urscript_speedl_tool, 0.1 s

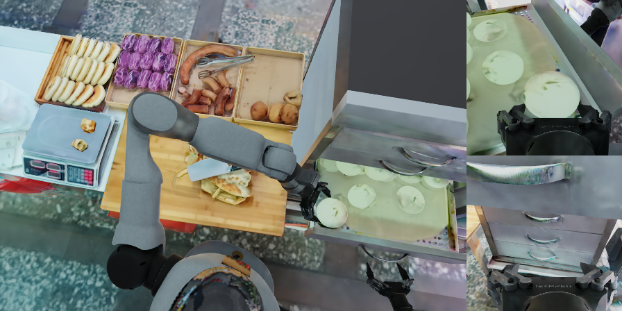R 517 1089 -6, 3 58 82, 100 -1 -3, 102. L 303 969 156, 62 71 -33, -47 0 -88, 89. Camera 1254, 0 94 34, 100 0 0

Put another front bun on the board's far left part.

speedl(in_tool([0.000, 0.000, 0.000, 0.00, 0.00, 0.00]), a=5) # right
rq_move(0) # right
speedl(in_tool([0.000, -0.004, 0.001, 0.00, 0.00, 0.00]), a=5) # left
rq_move(20) # left
